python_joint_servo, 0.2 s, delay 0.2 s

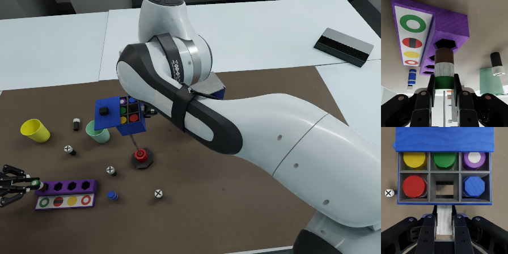R joints 54 27 -23 -70 24 103 -63, 535 92 268, -3 27 -96, 100 9 -1, 19. L joints -13 -6 44 -141 -43 112 -44, 405 505 91, 19 -70 -69, 97 25 1, 26. Camera 145 -5 810, 51 -5 -86, -10 -99 0
right.servo_j([0.939, 0.472, -0.399, -1.228, 0.420, 1.800, -1.108])
right.gripper.move(0.019)
left.servo_j([-0.224, -0.105, 0.766, -2.468, -0.752, 1.954, -0.763])
left.gripper.move(0.026)

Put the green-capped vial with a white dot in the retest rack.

right.gripper.move(0.000)
left.servo_j([-0.224, -0.087, 0.767, -2.459, -0.758, 1.949, -0.757])
left.gripper.move(0.000)
